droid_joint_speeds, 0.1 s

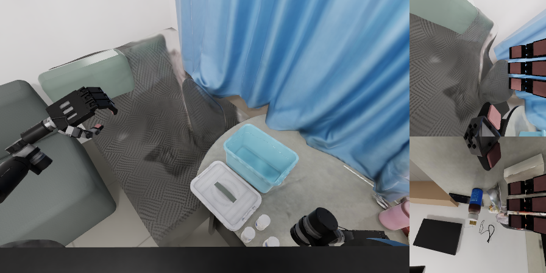R joints 92 -93 -96 -79 -75 91 24, 164 -570 68, -15 -29 -95, -44 -84 33, 65, tips -28 91 161, -19 156 182, -24 180 159, -22 200 131. L joints 28 62 166 16 166 -79 -37, 703 439 282, -10 -85 -51, -96 22 -17, 69, tips -26 -97 158, -16 -169 179, -23 -192 155, -23 -209 125. Torso joints 10. Base. Camera 114 1 917, 61 -1 -79, 0 -100 1

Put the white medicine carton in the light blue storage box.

[-0.07, 0.11, -0.11, -0.11, 0.01, 0.03, 0.26, 0.45, 0.000, 0.000, 0.000, 0.000, 0.000, 0.000, 0.000, 0.000, 0.000, 0.000, 0.000, 0.000, 0.00, 0.00, 0.00, 0.00, 0.00, 0.00, 0.00, 0.44, 0.000, 0.000, 0.000, 0.000, 0.000, 0.000, 0.000, 0.000, 0.000, 0.000, 0.000, 0.000, 0.000, 0.000, 0.000, 0.00]
